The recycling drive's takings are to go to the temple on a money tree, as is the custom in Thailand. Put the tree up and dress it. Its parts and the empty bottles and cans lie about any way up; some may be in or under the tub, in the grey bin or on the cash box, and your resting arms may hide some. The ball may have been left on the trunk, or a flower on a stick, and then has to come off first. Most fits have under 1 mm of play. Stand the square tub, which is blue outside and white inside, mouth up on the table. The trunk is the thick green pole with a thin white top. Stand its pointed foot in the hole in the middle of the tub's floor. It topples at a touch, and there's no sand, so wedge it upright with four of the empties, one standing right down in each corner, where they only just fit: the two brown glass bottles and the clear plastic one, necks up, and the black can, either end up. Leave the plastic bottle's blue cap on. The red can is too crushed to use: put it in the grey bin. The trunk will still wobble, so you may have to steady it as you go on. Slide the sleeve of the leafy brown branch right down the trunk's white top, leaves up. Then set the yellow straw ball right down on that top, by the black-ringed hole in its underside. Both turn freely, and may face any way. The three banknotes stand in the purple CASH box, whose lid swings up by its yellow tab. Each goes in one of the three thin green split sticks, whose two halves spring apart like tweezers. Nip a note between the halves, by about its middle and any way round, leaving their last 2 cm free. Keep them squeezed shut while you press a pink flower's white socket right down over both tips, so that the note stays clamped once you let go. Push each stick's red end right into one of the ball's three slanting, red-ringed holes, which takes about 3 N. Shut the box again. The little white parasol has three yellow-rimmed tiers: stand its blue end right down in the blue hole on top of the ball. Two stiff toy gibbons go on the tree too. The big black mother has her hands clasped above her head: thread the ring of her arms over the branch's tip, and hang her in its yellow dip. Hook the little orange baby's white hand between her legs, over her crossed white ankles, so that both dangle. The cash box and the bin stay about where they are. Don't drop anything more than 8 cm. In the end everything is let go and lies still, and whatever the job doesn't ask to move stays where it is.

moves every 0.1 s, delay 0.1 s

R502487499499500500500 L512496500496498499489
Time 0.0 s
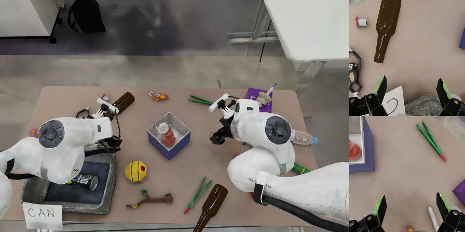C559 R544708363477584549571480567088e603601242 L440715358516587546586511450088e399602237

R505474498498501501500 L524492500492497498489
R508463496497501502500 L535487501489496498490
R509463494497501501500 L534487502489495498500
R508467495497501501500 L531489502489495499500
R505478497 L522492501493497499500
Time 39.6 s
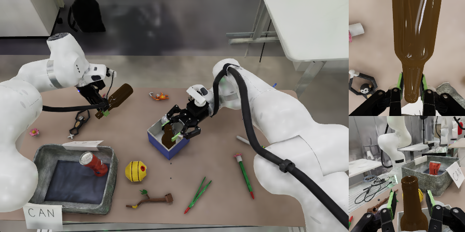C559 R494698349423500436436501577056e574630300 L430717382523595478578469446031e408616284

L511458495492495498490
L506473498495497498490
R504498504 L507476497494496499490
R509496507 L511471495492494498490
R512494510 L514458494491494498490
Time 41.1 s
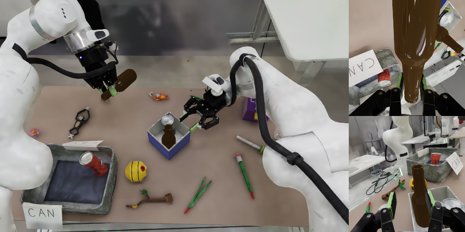C559 R514697356425511435436510576056e580628302 L448676374539575446586450492031e408627297

R522503500501500493500 L511483495494497499490
R520505500501500492500 L510484494494498500490
R525509500500500489500 L513482492490496501490
R537508500501500487500 L519479491488495500490
R523501500501500493500 L511486495493497500490
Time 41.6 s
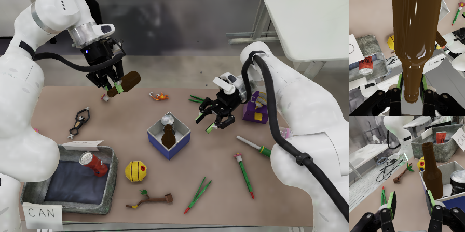C559 R529699357428525435439521576056e584625300 L456669372543565437586450508031e408634303

R521503500501500493500 L510487493494498500490
R526509500500500490500 L513485491491497501490
R537509501501501487500 L519484490488496501490
R523501501501501493500 L511490495493498501490
R520503499501501492500 L509489494493499501490
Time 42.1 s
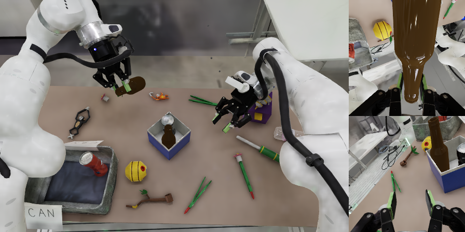C559 R543701358432537437444529577056e587622297 L462666369546556431586453520031e408641307

R526508500501501489500 L512487491491498502490
R537508501502501487500 L518488490488497501490
R522501500501501493500 L512493494493498500490
R521504500501501493500 L509491493493499501490
R527509500501502490500 L511491492491498502490
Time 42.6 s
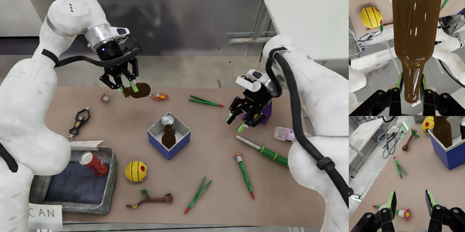C559 R555703358438548438451537579056e590619295 L468664367548546426586460531031e409646310

R538508501502502488500 L517492490488498501490
R522501500501501493500 L512495494493499501490
R520504500501501492500 L509494494493499502490
R526508501501502490500 L511494492491499503490
R538507501503503488500 L516496490488499501490
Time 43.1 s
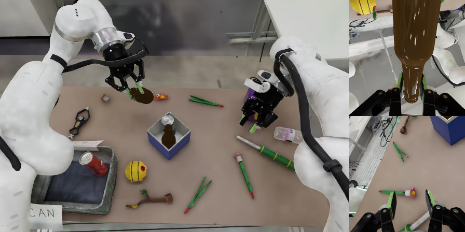C559 R571707359446560442461543581056e592617292 L474663364550534420586469540031e410648311

R523502500502502493500 L511497494493499501490
R520504500502502493500 L509496494493499502490
R526508501501502490500 L509496492491499503490
R538508501502503488500 L514499490487500502490
R523502500502502493500 L510498494492500501490
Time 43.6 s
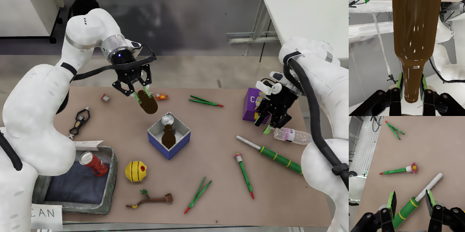C559 R584709360453570446471546584056e594615290 L479664361551523417586479546031e411649312

R520503501503502493500 L508497496493500501490
R527507501502503490500 L508498495491500503490
R538507501503504488500 L512501492488500502490
R522503500502503494500 L509500494493501501490
R520503500502502493500 L505497496495500501490
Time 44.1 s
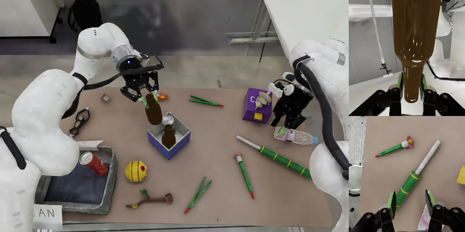C559 R600711361461579452484545588056e597613287 L485668359551509414586491550031e412652313

R527506501503503490500 L504496496494501502490
R538507502504504488500 L507500494491501502490
R522503499503503494500 L506500495494501501490
R521504500502503494500 L503496497497501500490
R528506502503504491500 L501494497498501501490
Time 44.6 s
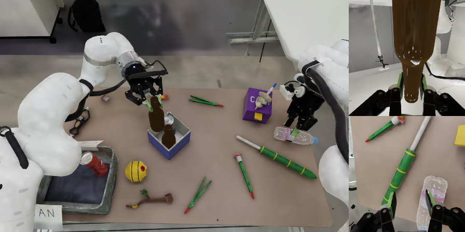C559 R612713361470585458495543590056e599611283 L487670358551502414586498550031e413654313

R538507502504504489500 L502495496497501501490
R522503500503502494500 L502496497
R520503501503503493500 L501495498
R528505502504505491500 L500494498
R535506500505504490500 L500494498
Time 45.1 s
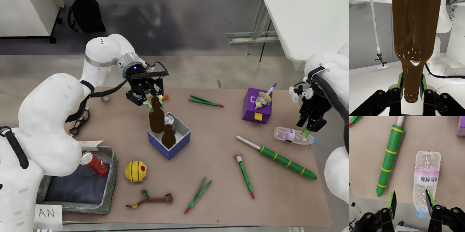C559 R628715363482592466510536593056e601610281 L488670358550500414586501550031e413654313

R522504499503503494500 L500494498
R516503501502502495500 L500496498
R516503503502502495500 L500498499
R519503502503502495500
R514502500502502496500
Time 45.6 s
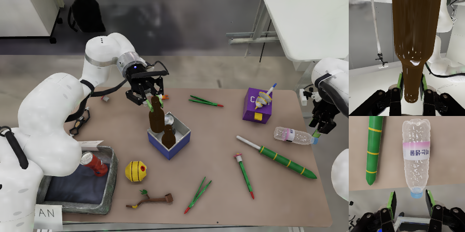C559 R639717363489595471518530594056e603609279 L488668358550500413587500550031e413653313

R510502500502501497500
R509502501502501497500
R508502501502501497500
R508501500
R507500500501501498500
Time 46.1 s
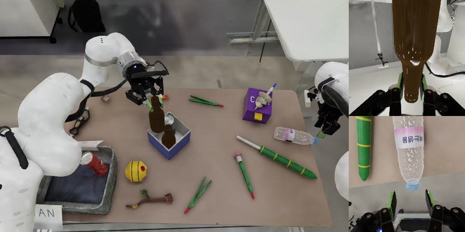C559 R643718363492596474521527594056e603608278 L488668358550500413587500550031e413653313

R508501501501501497500
R505501501
hold
hold
hold
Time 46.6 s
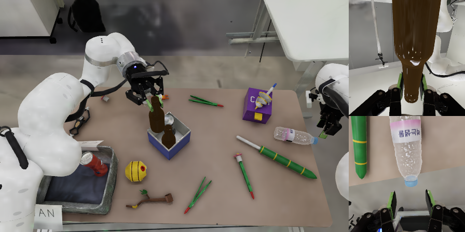C559 R645718363495597475522526594056e603608278 L488668358550500413587500550031e413654313

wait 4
R500508498 L500507500499500499490
R499516496 L500514500
R499526495 L500518500
R499529495 L500517500
R499525496 L500515499
R499520496 L500517499
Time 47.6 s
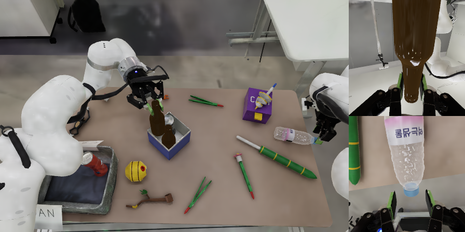C559 R644728361495597475523526594056e603609280 L488674358550498413587500550031e413656314

R499513498 L500525500
R500512498 L500530500
R500507500500500501460 L500531500
R500503501500500501460 L500526500
R500500501500500501460 L500520500
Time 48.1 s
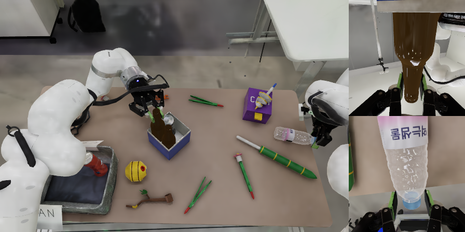C559 R644734359495597475523526594043e602610282 L488688357550498413587500550031e414660315

R500500500500499501460 L500512500
R500501500500499501466 L500510500
R500501500500500500470 L500510500
R500500500500500500470 L499512500
R500500500500500500470 L500510500
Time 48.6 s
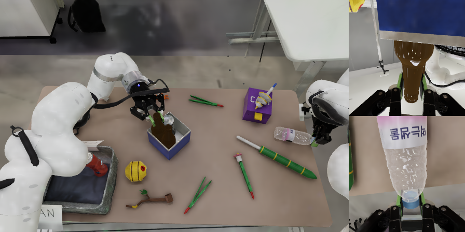C559 R644734359494597475522526594030e602610282 L488694357550498413587500550031e415662316

L500507500
L500507500
L499508500
L499509500
L500506500
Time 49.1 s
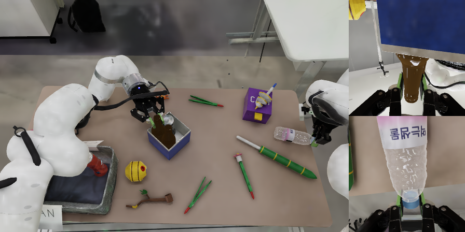C559 R644734359494597475522526594030e602610282 L488697357550498413587500550031e415664316

L500503500
L500503500
L500502500
L500502500
L500503500
L500502500
L500502500
L500502500
L500502500
L500502500
L500502500
L500502500
L500502500
L500502500
L500502500
R499486500 L500502500500500499524
R498473500499501500490 L500502500500500499524
